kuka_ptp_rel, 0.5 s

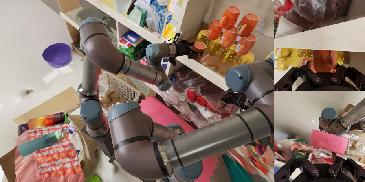R joints 45 -125 105 -70 -90 -45, 253 -344 1077, 0 0 -100, -1 100 0, 88. L joints 49 -73 116 -212 -92 -3, 597 -86 1050, 71 -68 -18, 68 73 -7, 88. Camera -248 -144 1723, 49 28 -82, 49 -87 0

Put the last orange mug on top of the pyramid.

L: PTP_REL {A1 1.15, A2 2.23, A3 -0.16, A4 -3.61, A5 -3.00, A6 1.55}
L: GRIP(87.5)
